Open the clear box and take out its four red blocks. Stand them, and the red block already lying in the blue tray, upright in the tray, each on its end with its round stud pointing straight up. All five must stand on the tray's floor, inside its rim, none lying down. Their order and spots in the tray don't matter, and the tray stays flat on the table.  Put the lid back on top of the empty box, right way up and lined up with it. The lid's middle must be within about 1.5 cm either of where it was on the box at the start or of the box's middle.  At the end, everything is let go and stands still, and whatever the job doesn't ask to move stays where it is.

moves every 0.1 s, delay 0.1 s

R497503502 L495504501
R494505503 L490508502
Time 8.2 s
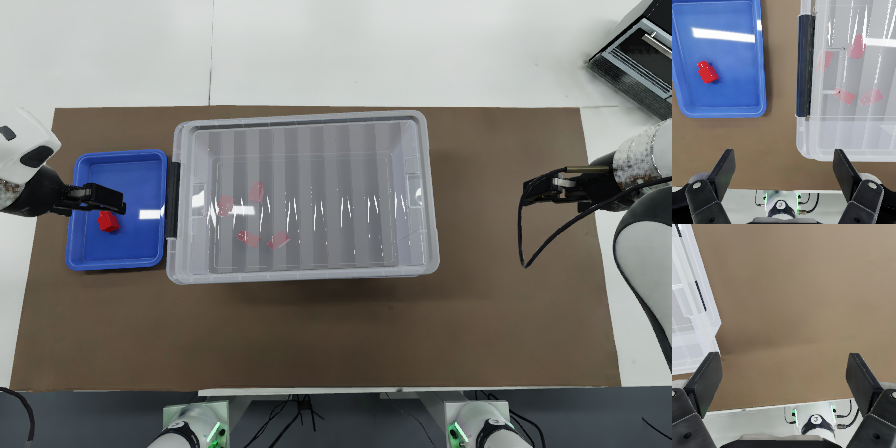C580 R593628279500600501599500488088e604582161 L400635277500600498600500504089e403583160

R487510508500499500495 L477524505498498500500
R479515512500498500495 L466538507497496500500
R469519518500497500490 L454555510494493499489
R463522522500497500495 L448565512491490499489
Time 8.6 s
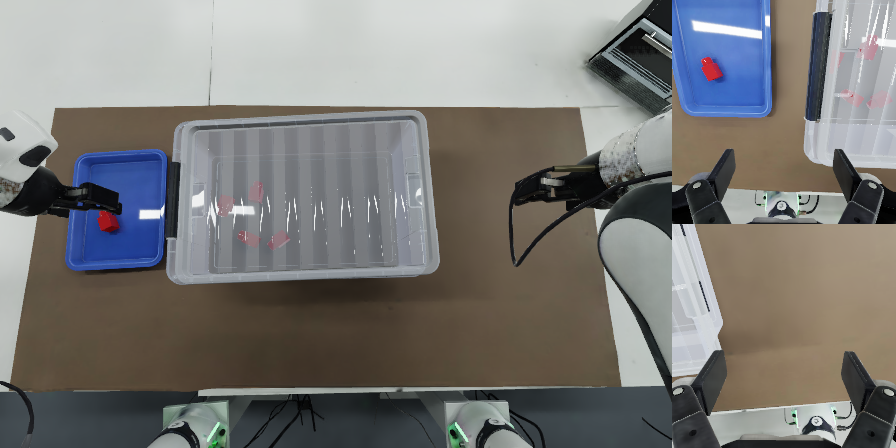C580 R590631280500600500599500490083e604582163 L394641277500600496600500508088e402583162

R457524527500497500489 L446570513489487498478
R454524531501497500494 L447572515487485497488
R453525533501496500488 L449570517487483496480
R453527535501496499494 L450567519486482495490
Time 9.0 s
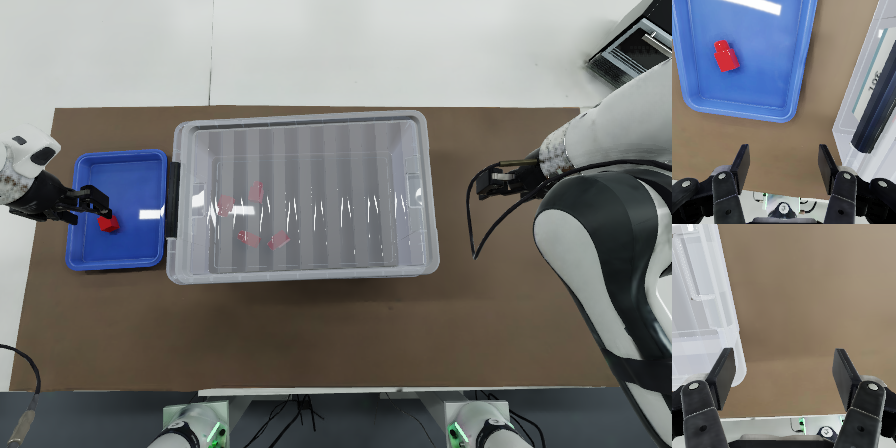C580 R576639286499600499600501494072e602584169 L376662278502599483598501521065e398588173

R457531533501496499488 L451565520486482495491
R460534533501497498494 L451564519486483494500
R468538528501497498489 L454561519487486494500
R474540524501497498495 L456558519489489495500
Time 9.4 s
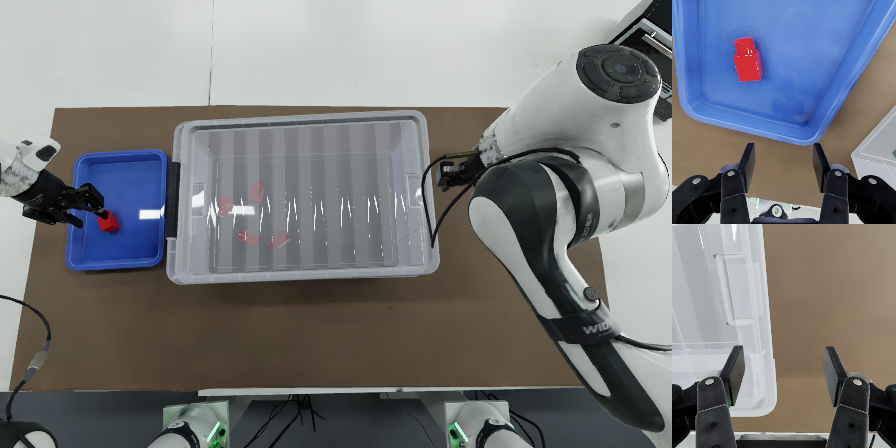C580 R563650293498600499600502500060e598589179 L360684281511595471593500537056e392598190

R483537518501497498492 L464550518491493496500
R490534514501498498500 L470543516493496497500
R496525509502498498495 L480531514496499497500
R500518506 L487522511498500498500
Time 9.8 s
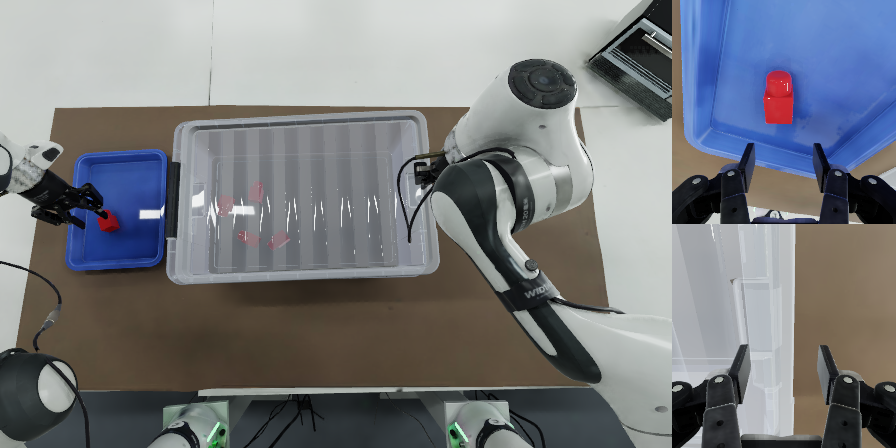C580 R556662298498600498600502503052e596593185 L348701284517591463589502545056e384612202

R502509502 L494509509
R502503500 L499500506
R502500500 L501495504
R503499500 L502494503
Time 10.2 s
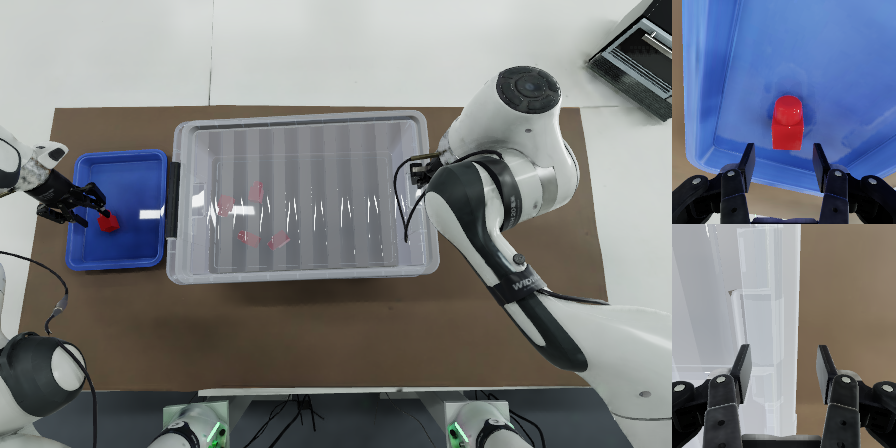C580 R556666299498600498600502503050e596593186 L345706286517591462589502545056e382618206

R503499499 L502496502
R503499499 L502497501
R503499499 L502497501
R503499499 L502497501
R503499499 L502497501
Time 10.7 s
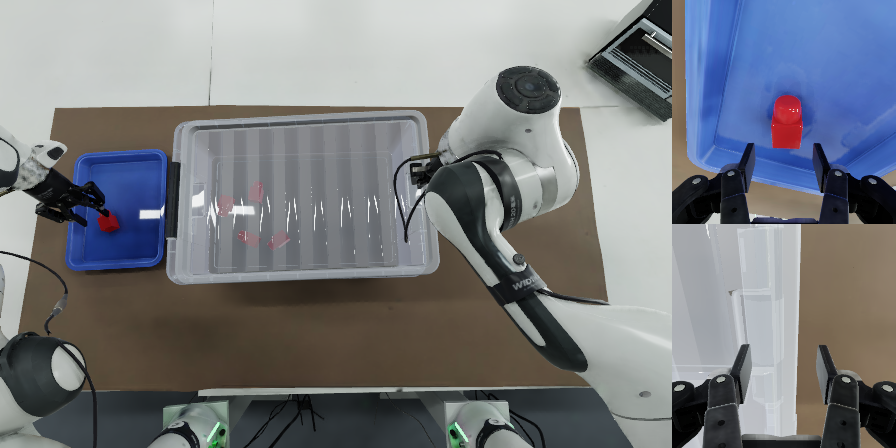C580 R556666299498600498600502503050e596593186 L345706286517591462589502545056e382618206

R502499499 L502497501
R502499498 L502497501
R502498497 L501498501
R502498497
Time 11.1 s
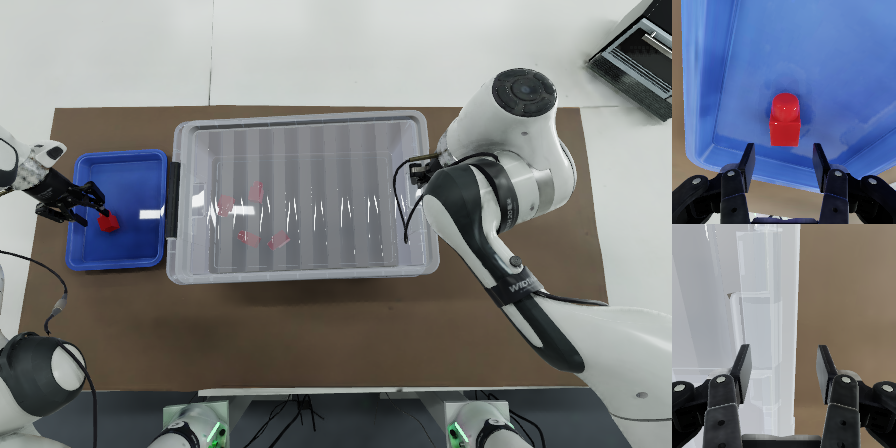C580 R556666299500600500600500504050e596593186 L345705286518591462589501545056e382618206

R502498498
R502498498
R502498498
R501499498
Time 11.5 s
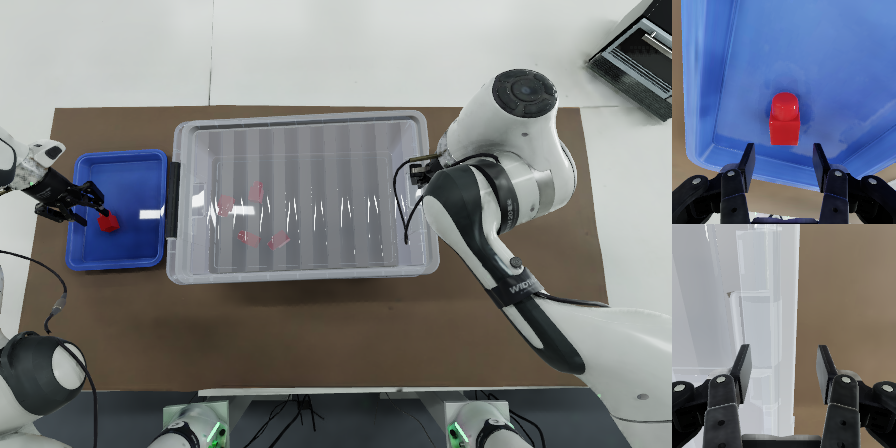C580 R556666299500600500600500504050e596593186 L345705286518591462590501545056e382619206

R501499498
R501499498
R502498498
R502498498
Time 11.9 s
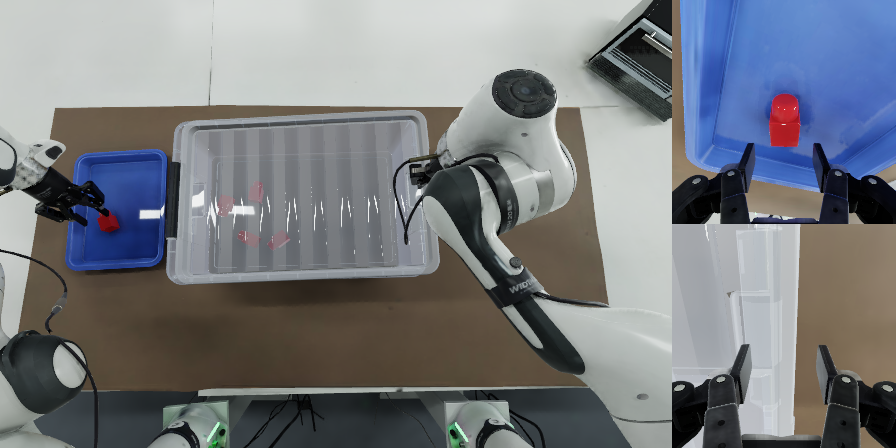C580 R556666299500600500600500504050e596593186 L345705286518591462590500545056e382619206

R502503498 L501508500
R502509498 L501516499
R502514498 L501525499
R502517498 L501532500
R502515499 L501530500
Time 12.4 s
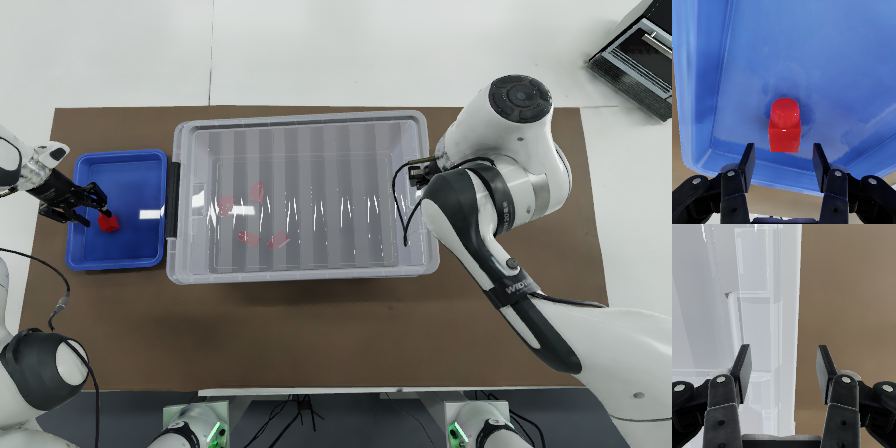C580 R556669299500600500600500505050e596593185 L345709286519590461590501544056e381620207

R503512499 L501526500
R503508500 L502516500
R503505500 L502509500
R503502501 L502504500
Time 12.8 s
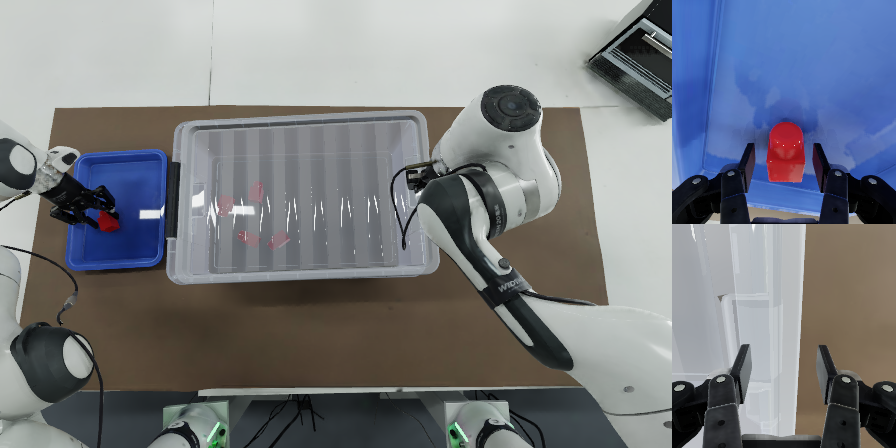C580 R556672298500600500600500505050e596593185 L345716286519590460590501544056e381623209

R503501501 L502503500
R503500501500501500460 L502503500502500500460
R503500501500501500460 L502503499502500500460
R503499501500501500460 L503502498501499500460
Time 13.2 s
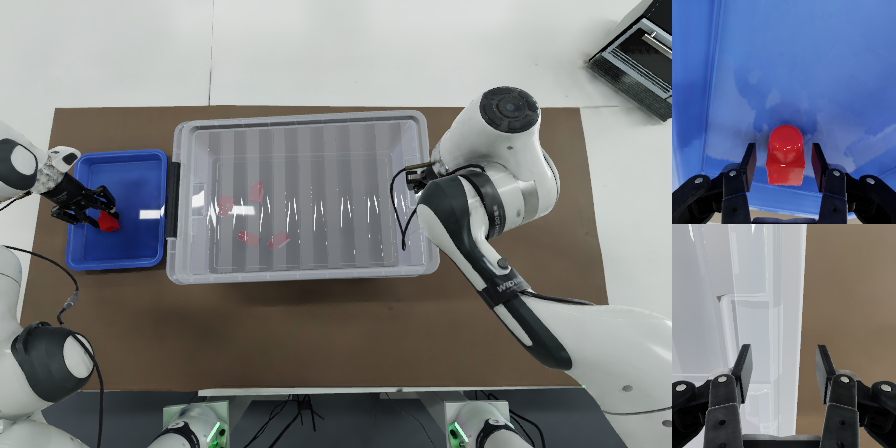C580 R556673298500600500600500505041e596593185 L345716286519590461590501544045e381623209

R503499501500501500466 L503501498501499500463
R502500501500501501479 L503501498501499500468
R502500501500501501479 L502501498501499500468
R502500501500501501479 L502501498501499501468
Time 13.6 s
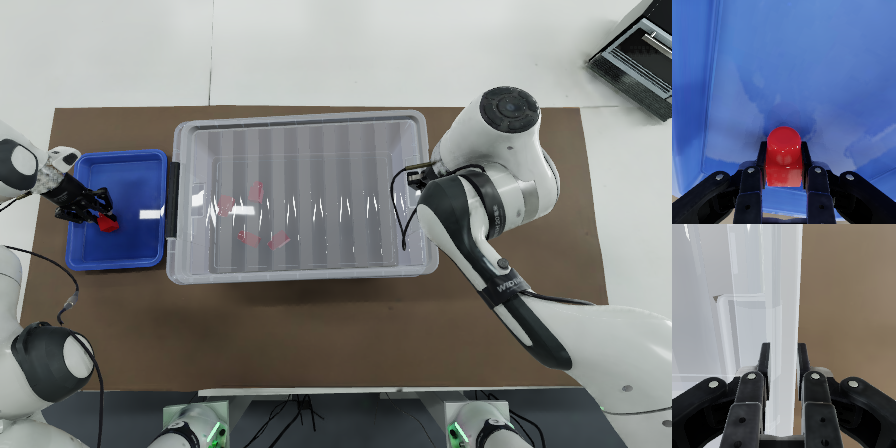C580 R556673298500600500600500505021e596593185 L345716286519590461590500544032e381623209

R502500501 L502501498
R502500501 L502501498
R502500501 L502501498
R502500501 L502501498
R502496501 L502491499505503502490
R502493500 L502482500508506504490
R502487500 L503471503516514506490
R503480500 L504461502521520508490
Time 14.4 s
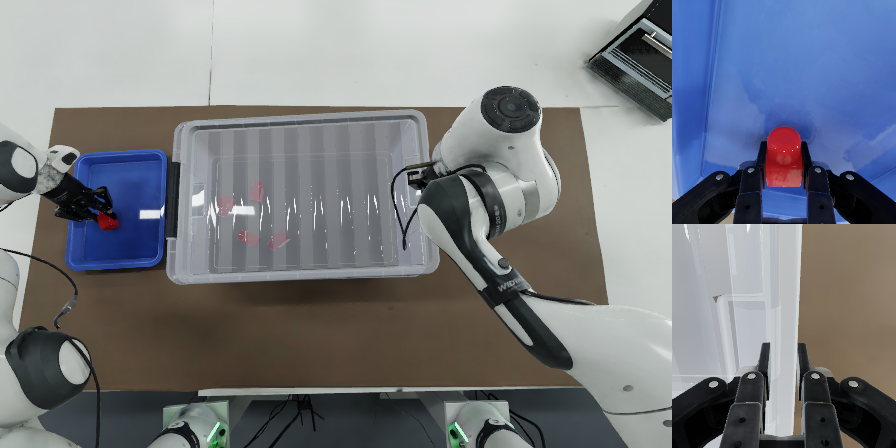C580 R557673298500600500600500505021e596593185 L345715289517593467591499543032e383619206

R504473500 L506459502525525510490
R505466499 L508462501527527510490
R511461499 L511472503528527508490
R517459500 L513482506529528506490
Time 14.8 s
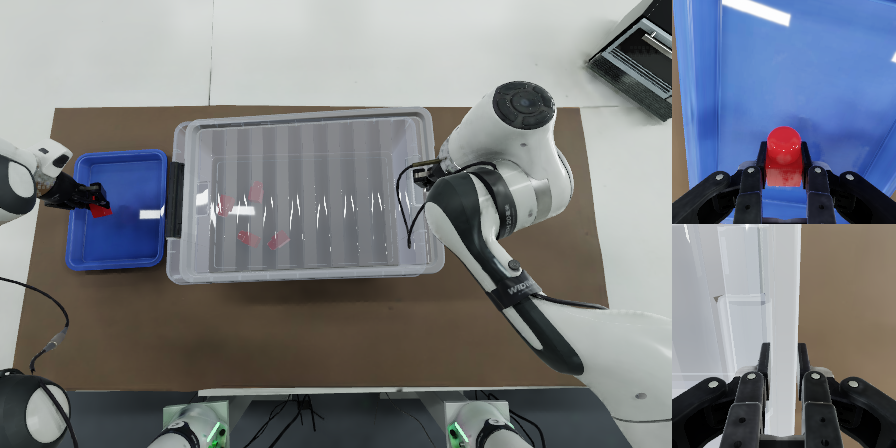C580 R559669299500600501600500503021e597592184 L346705295504600493598498522032e389604195

R528463501 L514491510529528504490
R536467501 L517496515531527501490
R544474501499499500490 L516497517531525498490
R549479501 L514496518530524496490
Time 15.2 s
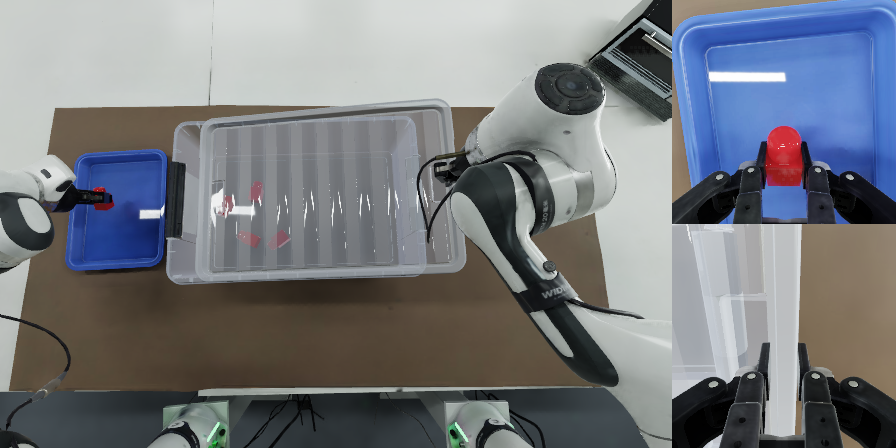C580 R569661299502600501600498503021e599591182 L350703301502597525600499494032e391595184

R554484500498499499490 L513493518528521495490
R559488499 L514490521527520495490
R564490498498499498490 L516489524527518494490
R568492497 L518489527527517492490
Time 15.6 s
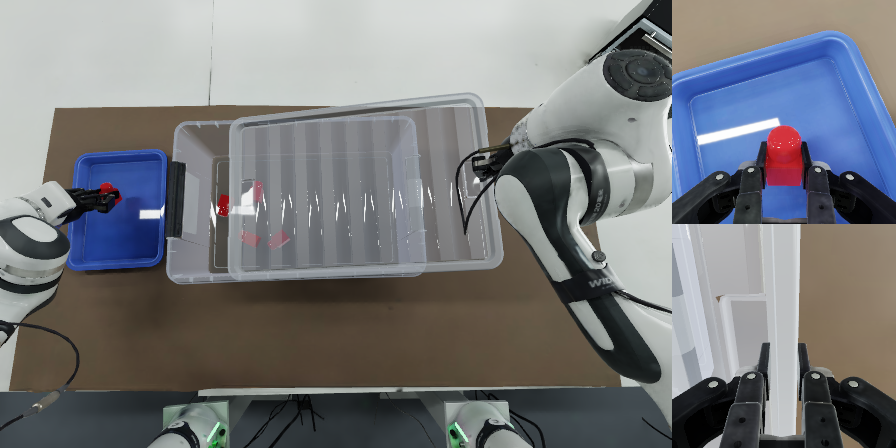C580 R586658301503600501600497503021e603590181 L353704305515585550597498474032e387593181

R570493496499499497490 L519493533529515490490
R572493495499499497490 L520496539530513489490
R572493496499499496490 L522499545530510487490
R572493498500499496490 L522497553531507486490
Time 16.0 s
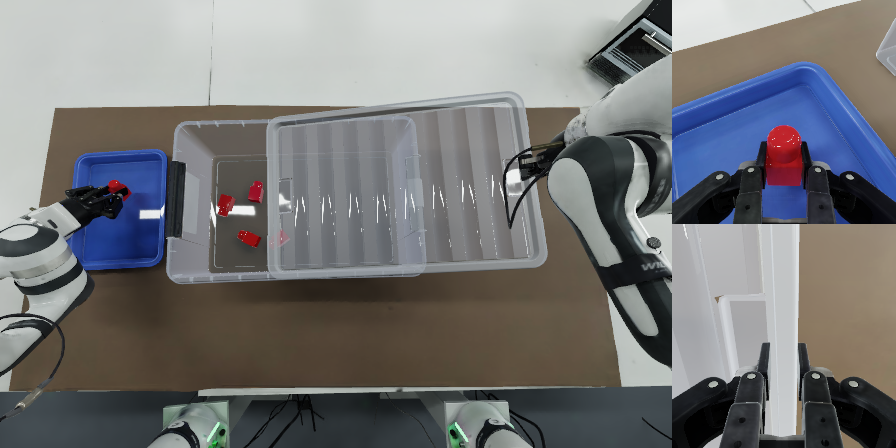C580 R612657301505600500600495502021e608589180 L360706309530565570592499461032e380596182

R572494499500498495490 L517496551526504489490
R572494501500498495490 L512495547521503491490
R571494502500498495490 L505490539515502494490
R570495505500497495490 L501484533511502496490
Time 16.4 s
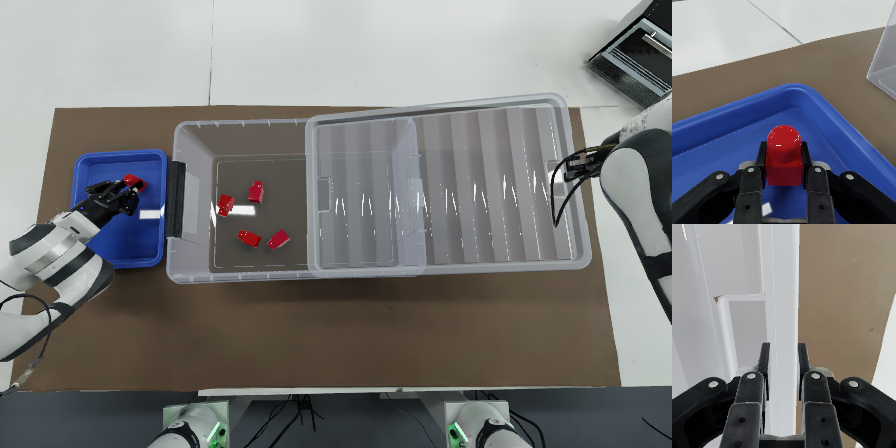C580 R634657300508600500600492501021e612589180 L365711316537550578591498458032e374601186

R563495507500497496490 L499479528509501497490
R558495510499497497490 L499477524509501497490
R548495512499497497490 L499479522508501497490
R541495513499497498490 L499480521508502498490
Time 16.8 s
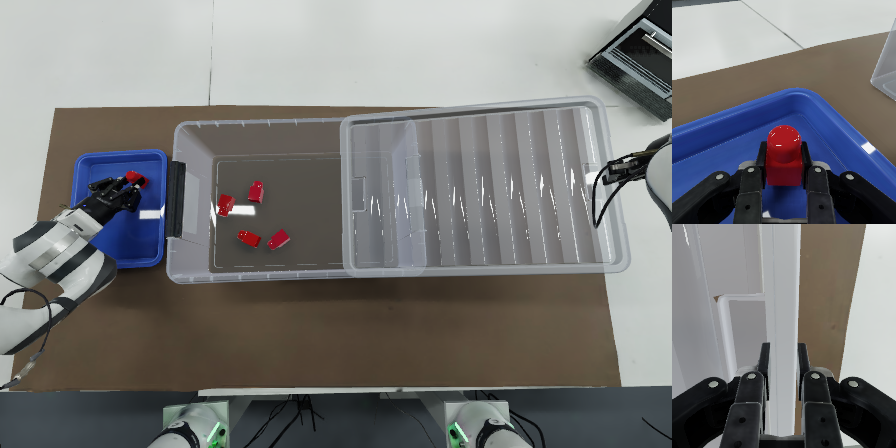C580 R653657299510599501599490501021e616590181 L365711318537549579591498459032e373603187

R531495513499497498490 L499480521508502498490
R524494512 L499480521508502498490
R514494511 L499480521508502498490
R507494510 L499480521508502498490
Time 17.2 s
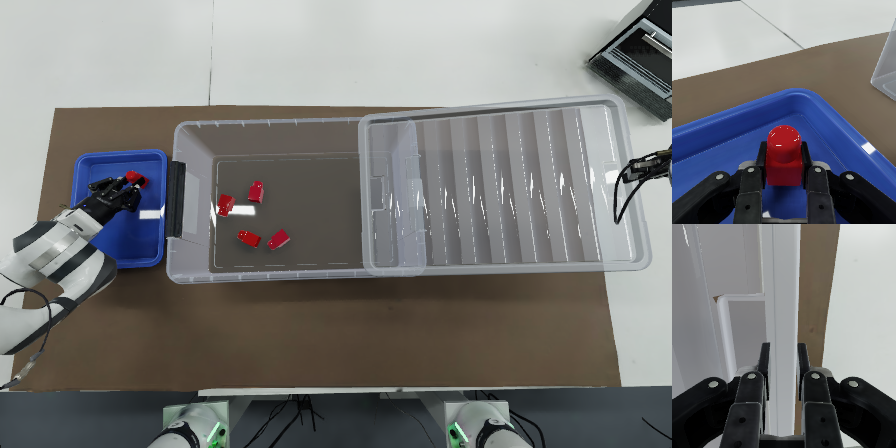C580 R661657300511599501599489502021e618592183 L365711318537549579591498459032e372603187

R503494508 L499480521508502498490
R502494507 L498484519507501498490
R502494507 L498491513505500498490
R502494507 L499497508
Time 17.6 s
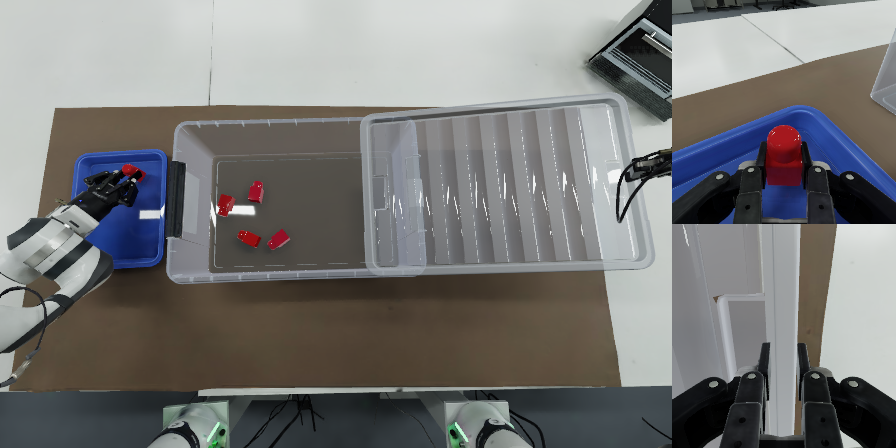C580 R661657300511599501599489502021e619592184 L365706322538544581591500458032e371603187

R502494507 L501500504
R502494507 L502499503
R502494507 L502498502
R502494506 L502498502
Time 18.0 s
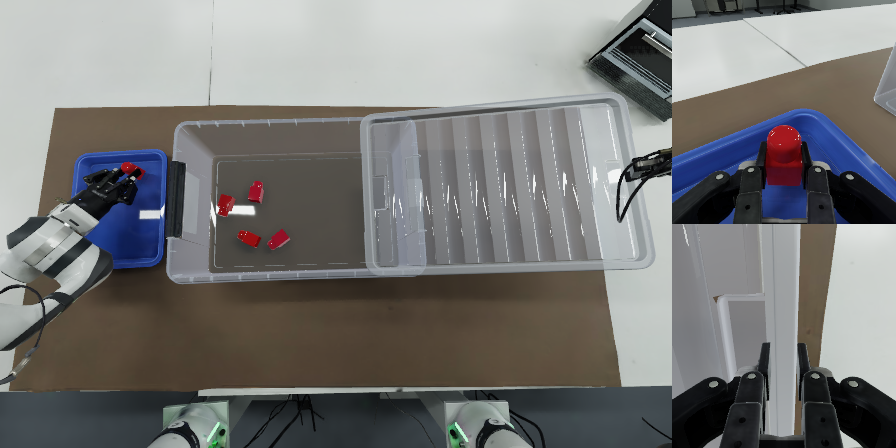C580 R662657301511599501599489502021e619592184 L364706323538543582591500458032e370604188

R501494505 L501498502
R501494504 L501498501
R500494502 L501498501
R500494501 L501499501
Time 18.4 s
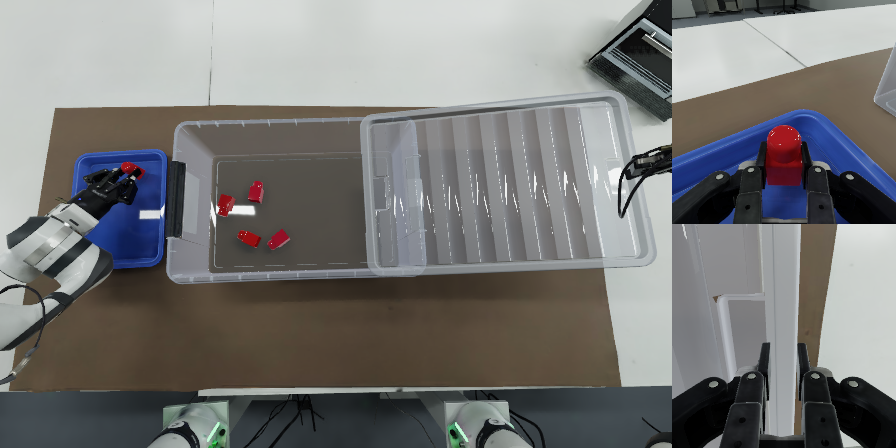C580 R662657302511599500599489504021e619594186 L364706323538542582591500458032e370604188

R499494501 L501499501
R499494501 L501499501
R499494501 L501499501
R499494501 L501499501
R499494501 L501499501
R499494501
R500495501
R500497500
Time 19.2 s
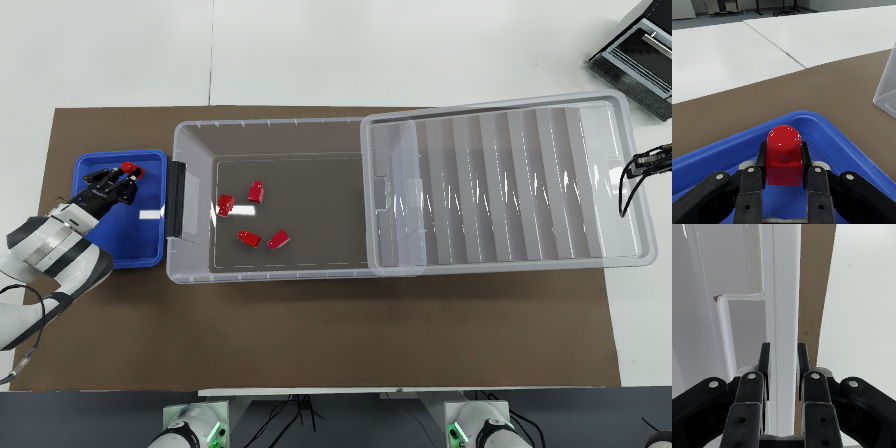C580 R662657302511599500599489504021e619594187 L365706323539542582591499458032e370604188

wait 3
L500506500
L500511500
L500515500
L500517501
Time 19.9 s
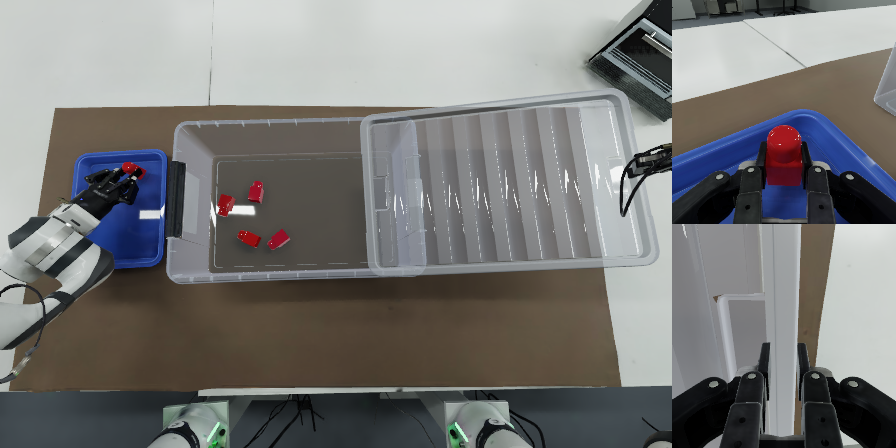C580 R662656302512599500599488504021e619594187 L365707323539542582591500458032e370605188

L499515501
L499512501
L499507501
L499503501
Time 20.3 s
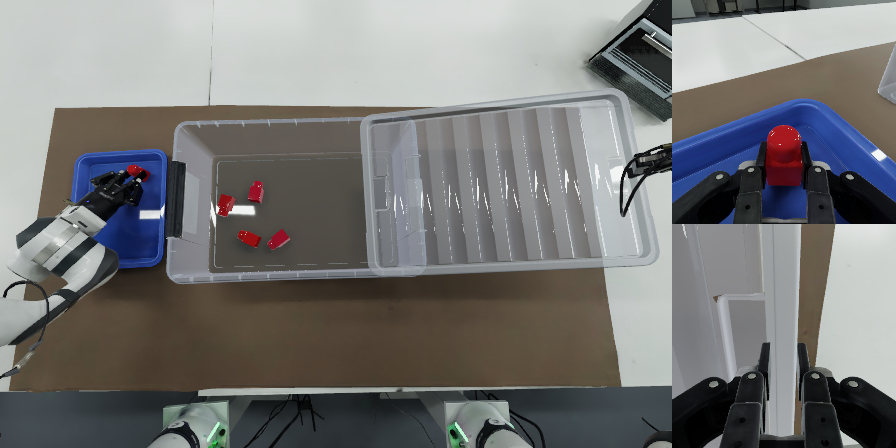C580 R662656302512599500599488504021e619594187 L365712323539542582591499458032e369607190

L499503500
L499503499
L499503499499500501524
L499503499499500501524
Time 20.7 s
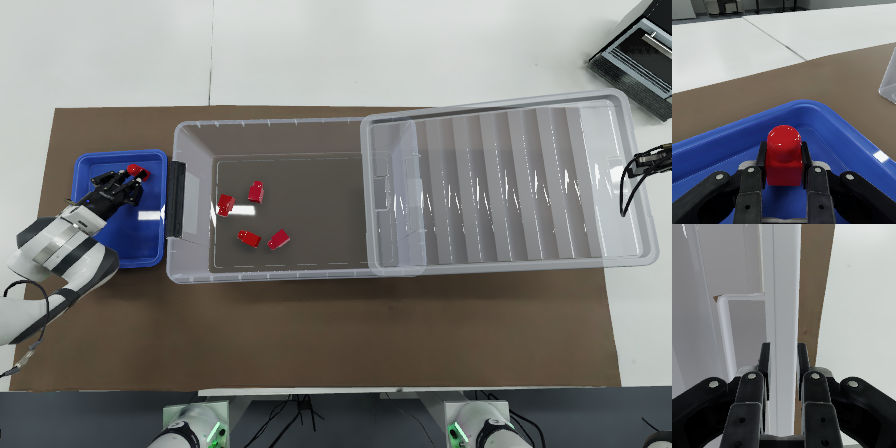C580 R662656302512599500599488504021e619594187 L365712323539541582591499458032e368607190

L499503499499500501524
L499503499499500501516
L499502499
hold
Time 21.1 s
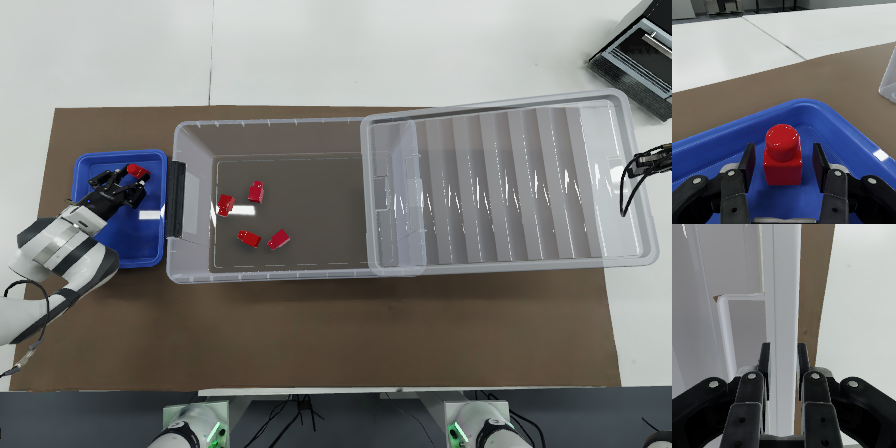C580 R662656302512599500599488504021e619594187 L365712323539541582591499458056e368607190

hold
hold
hold
hold
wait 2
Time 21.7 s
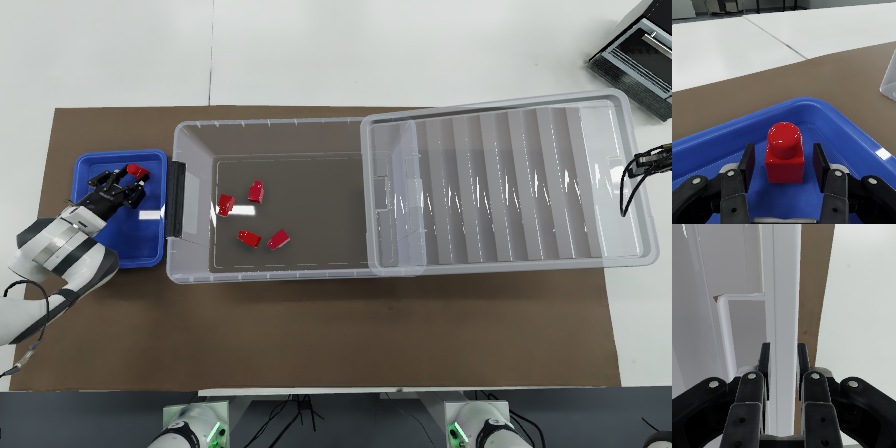C580 R662656302512599500599488504021e619594187 L364712323539542582591499458056e368607190

L502489500498501501500
L501477500497500501500
L503455498493500503500
L505436494489500504500
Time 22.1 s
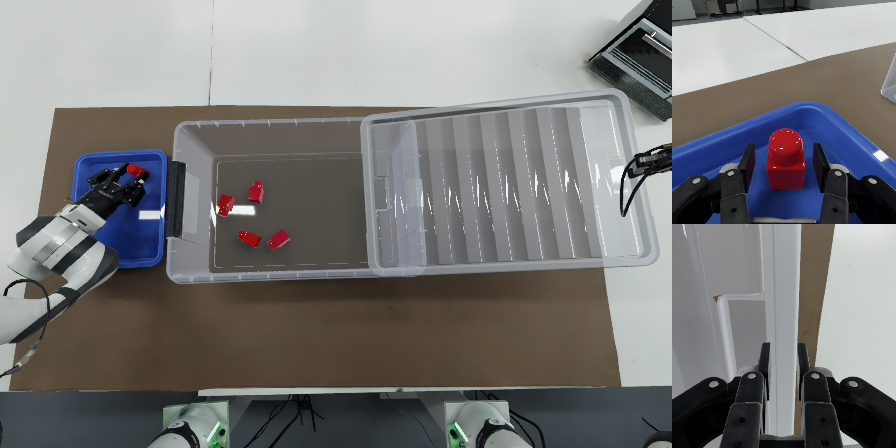C580 R662656302512599500599488504021e619594187 L365710324538542582591500458056e370606189

L510421488485500506500
L514414483482500508500
L521419475480499509500
L526428468478498510500
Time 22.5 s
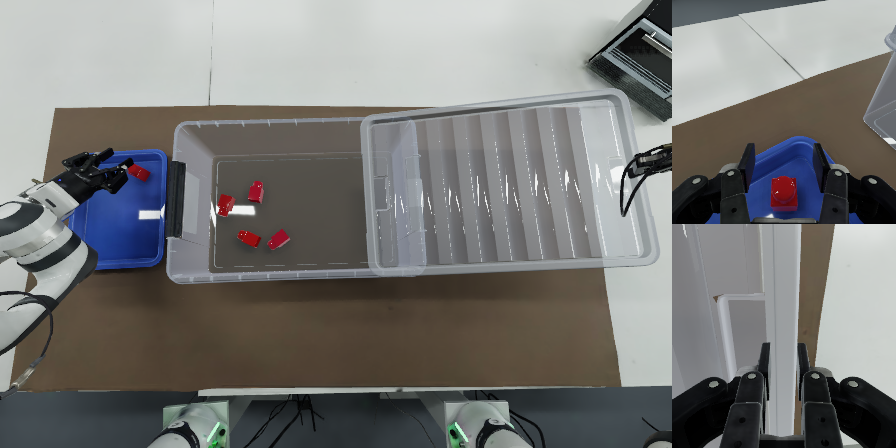C580 R662656302512599500599488504021e619594187 L367688326537554576590500456056e379597183

L534443460477497511500
L539454456476496511500
L545469452475492510500
L548480450475487509500
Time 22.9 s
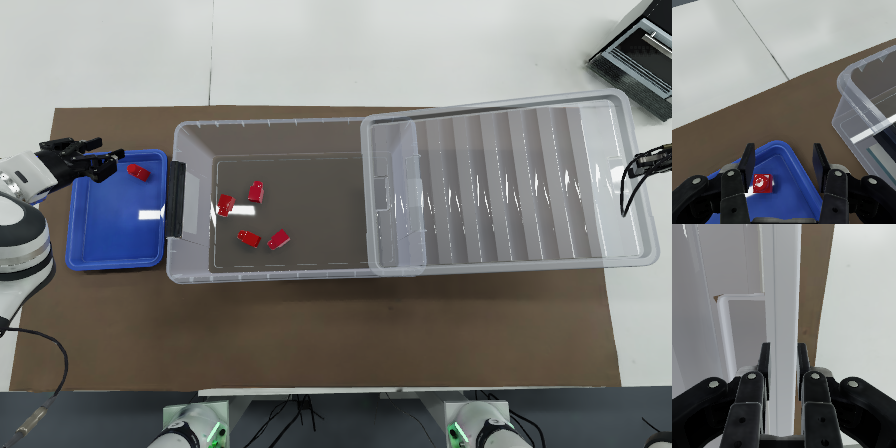C580 R662656302512599500599488504021e619594186 L378667321529572563590501457056e392588173

L548492449475482508500
L547499450475478508500
L546505451475474507500
L544508453475471506500
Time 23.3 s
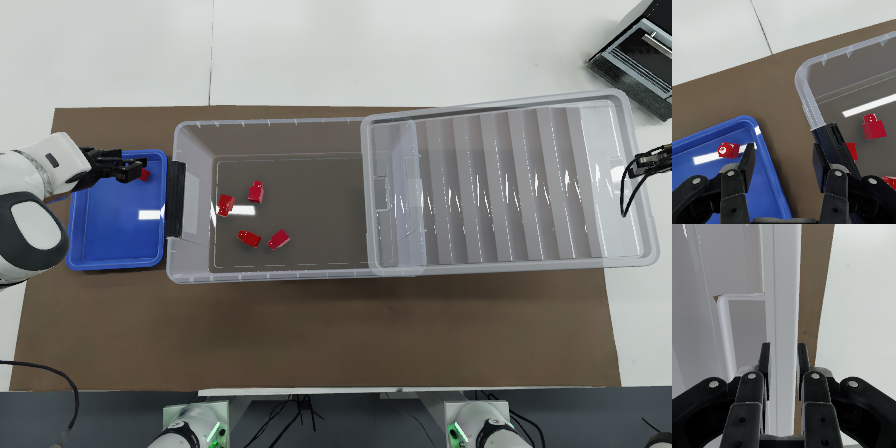C580 R662656302512599500599488504021e619594186 L398662310513588545597499474056e400584165

L545508456475467504500
L546506460475465503500
L546503466475463502500
L546502471476462501500
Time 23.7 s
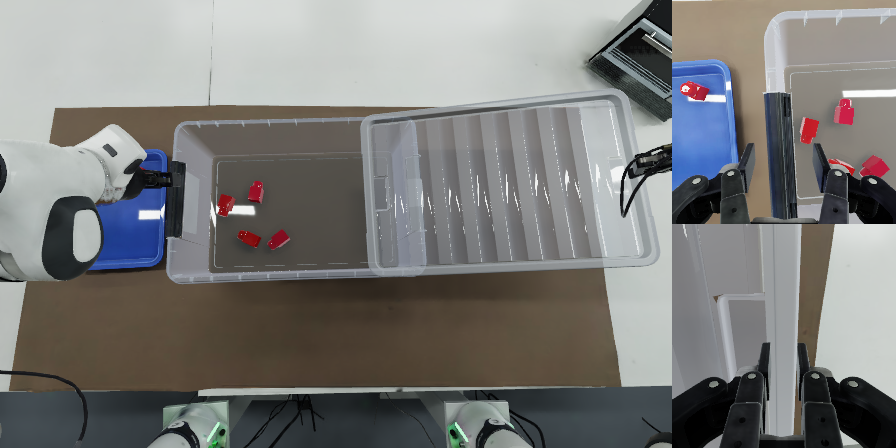C580 R662656302512599500599488504021e619594186 L416663297502597523600496507056e404584164

L544509474477461499500
L541517475478461497500
L536529472479460496500
L534537468479460494500
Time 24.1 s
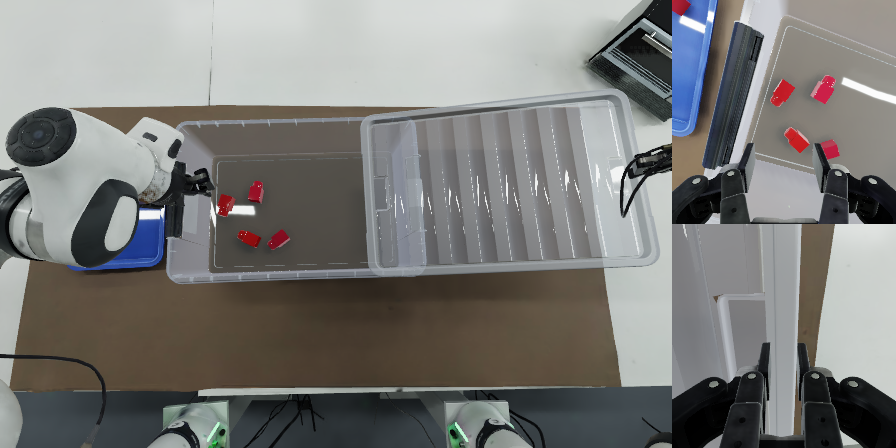C580 R662656302512599500599488504021e619594186 L430664290502600505592496540056e405586168

L532548465481460491500
L528555463482460489500
L520564466485463490500
L514570470488465491500
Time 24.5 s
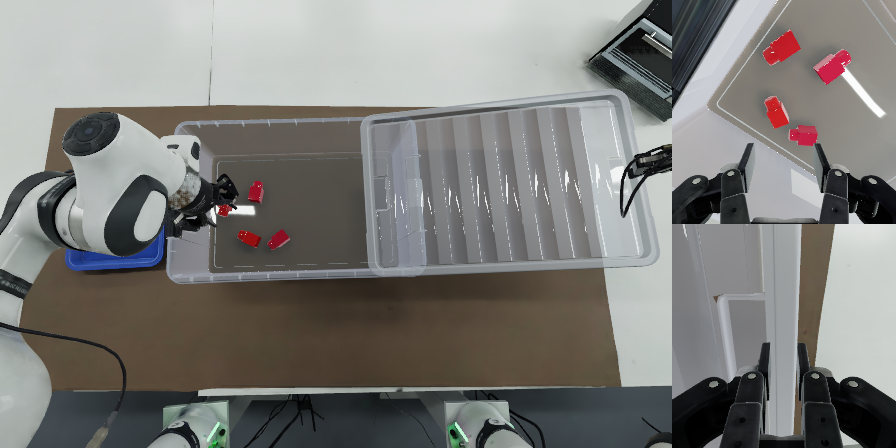C580 R662656302512599500599488504021e619594186 L441677282514598490570497571056e405588174

L505568476491471494500
L500563481494476496500
L497549485496483498500
L496538488497487499500
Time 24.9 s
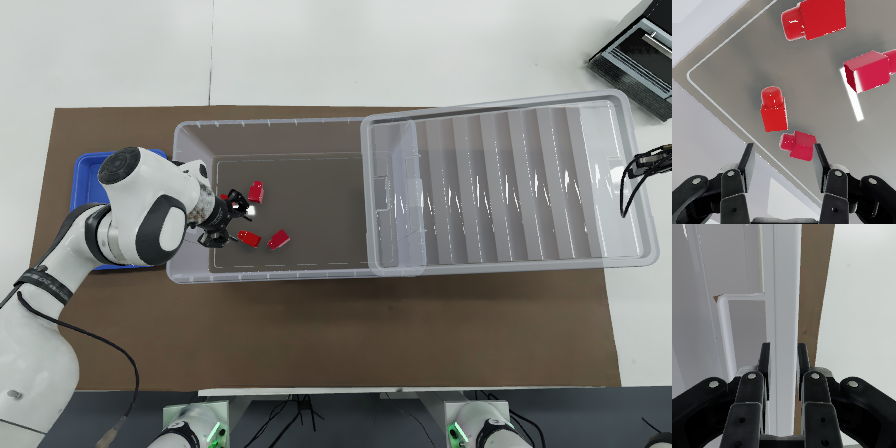C580 R662656302512599500599488504021e619594186 L445697277526596488548498587056e405589176

L496523490497491500500
L496513492498494501500
L497506493498495501500
L497504493498496501500
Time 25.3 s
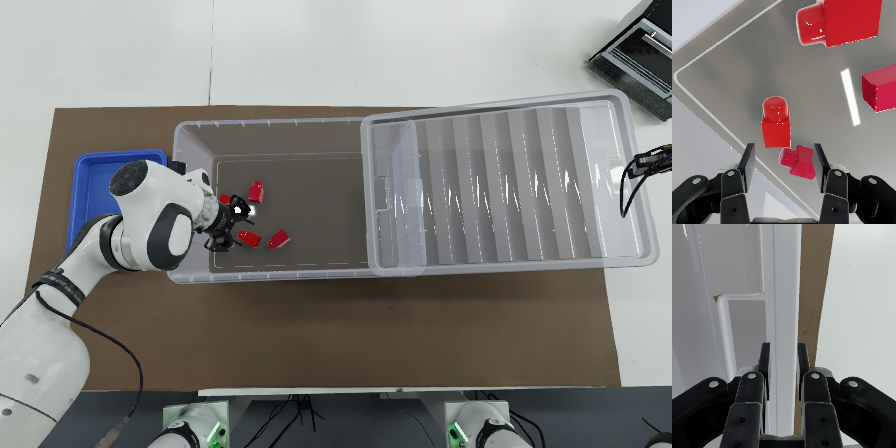C580 R662656302512599500599488504021e619594186 L445702277527596488545498589056e404589177

L497504492498496501500
L497504492498496501500
L497504492498496501500
L497504492498496501500
L497504492498496501500
L497504493498497501500
L497503494
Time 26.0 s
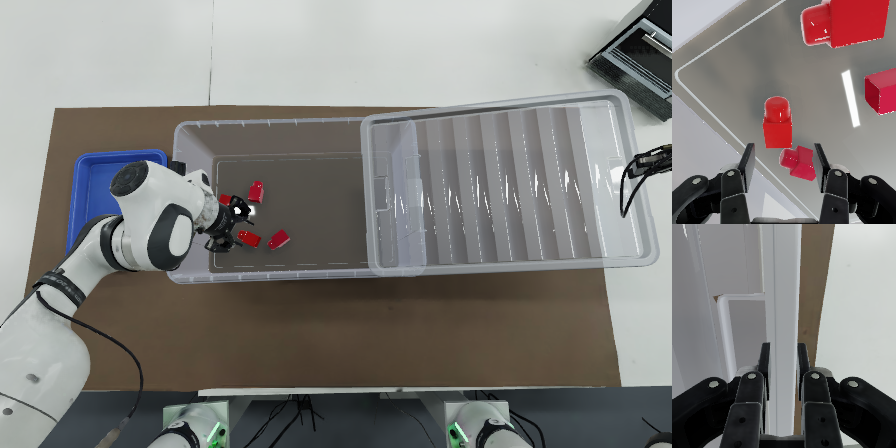C580 R662656302512599500599488504021e619594186 L445703276527596487543500590056e404589177

L497501496
L498499498
L498499498
L498499499
L498499499
L498499499
L498499499
L498499499
L498499499
L498499499
L498499499
L498508498
L498517498
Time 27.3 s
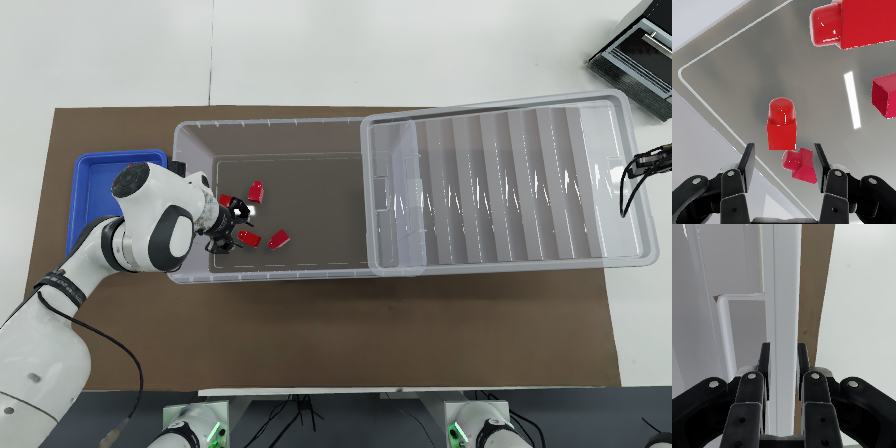C580 R662656302512599500599488504021e619594186 L445704275527596487542501591056e404589177

L499526498
L500533499500500500500
L501532501
L502529503
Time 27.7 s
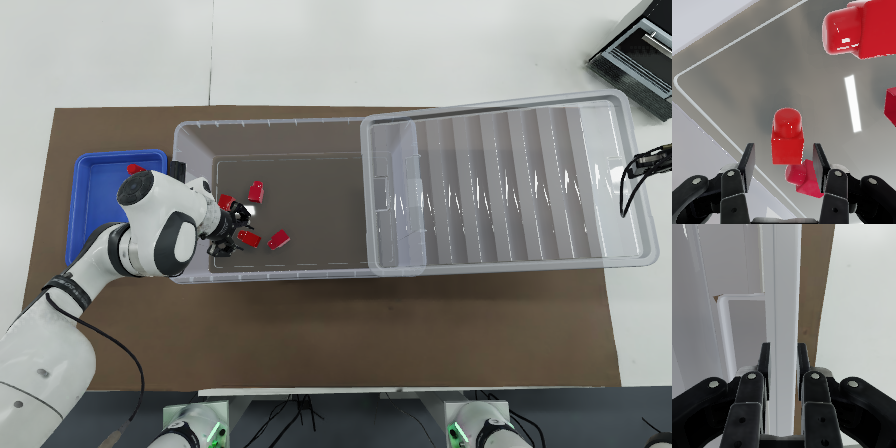C580 R662656302512599500599488504021e619594186 L444710274526596488540501592056e404590178

L503520504
L503513505
L502508505
L502505504
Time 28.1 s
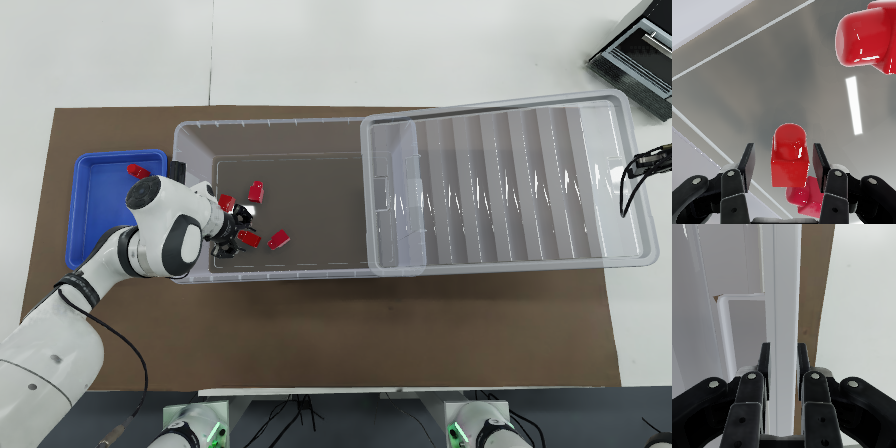C580 R662656302512599500599488504021e619594186 L444714274527596488540501592056e404591181

L502505504501502500460
L502505504500502500460
L502505504500502500460
L502505503500502500463
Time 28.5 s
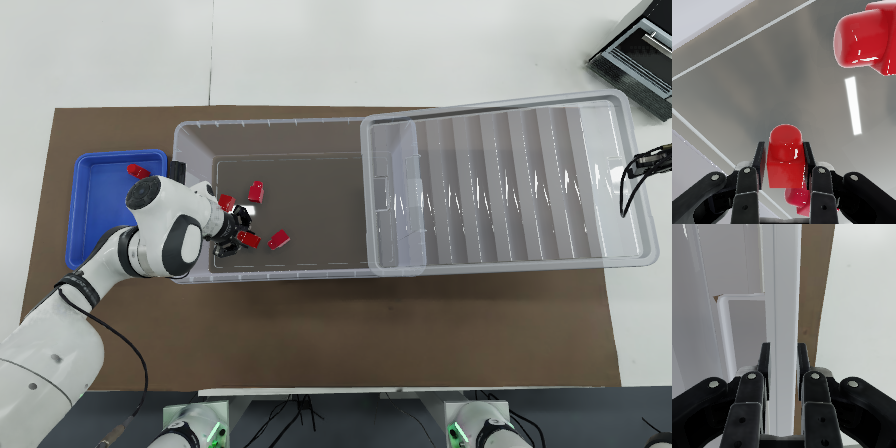C580 R662656302512599500599488504021e619594186 L444714274527596488539500592034e404591181

L502505503500502500468
L502505503500502500468
L502505503500502500468
L502505503
L502505503
L502505503
L502505503
L502491503500504500490
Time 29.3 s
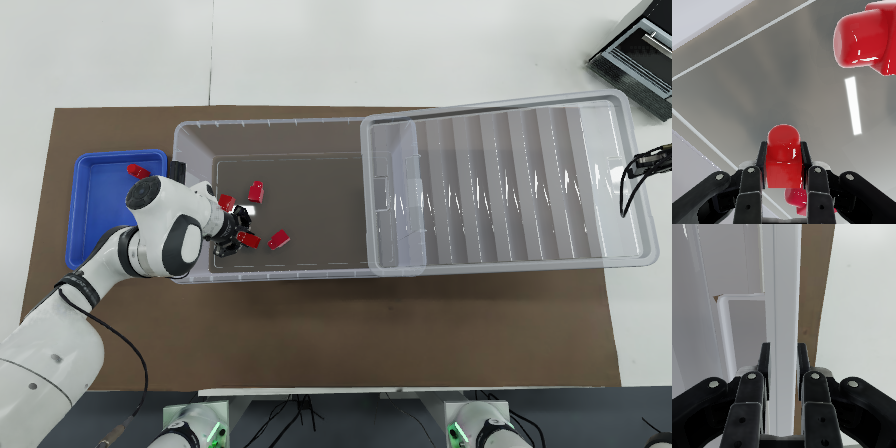C580 R662656302512599500599488504021e619594186 L444714274527596488540500592032e404591181

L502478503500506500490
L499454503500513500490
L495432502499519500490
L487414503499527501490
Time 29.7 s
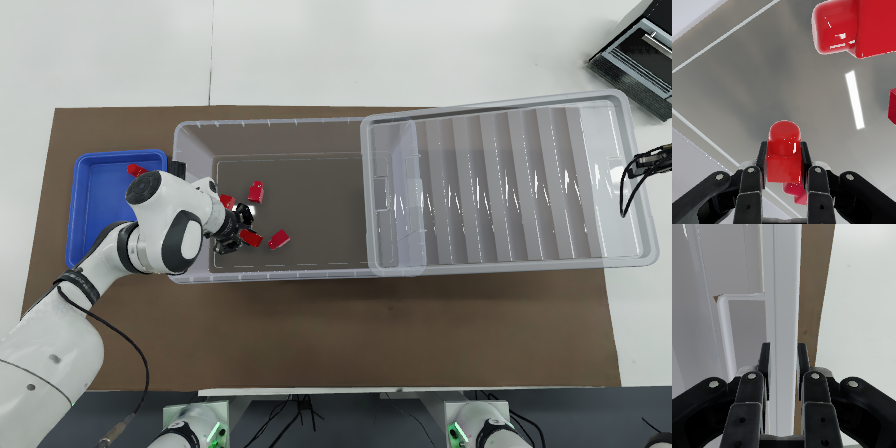C580 R662656302512599500599488504021e619594186 L446710275527595487547499588031e404591181

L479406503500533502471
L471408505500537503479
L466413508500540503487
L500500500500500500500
